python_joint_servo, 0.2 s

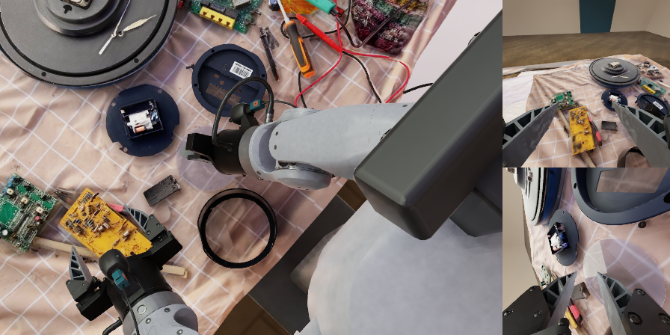R joints -94 -90 54 -47 89 -2 -1, 287 33 23, 55 39 -74, -61 -43 -67, 31. L joints 132 -53 -68 -107 -27 -4 21, 265 198 208, 82 -11 -57, -13 -99 0, 83. Camera 87 112 1139, 11 -11 -99, -73 -68 0
right.servo_j([-1.647, -1.569, 0.946, -0.818, 1.557, -0.037, -0.014])
right.gripper.move(0.031)
left.servo_j([2.298, -0.920, -1.190, -1.865, -0.470, -0.065, 0.369])
left.gripper.move(0.083)

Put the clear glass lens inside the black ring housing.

right.servo_j([-1.705, -1.518, 0.951, -0.883, 1.558, -0.030, -0.008])
right.gripper.move(0.030)
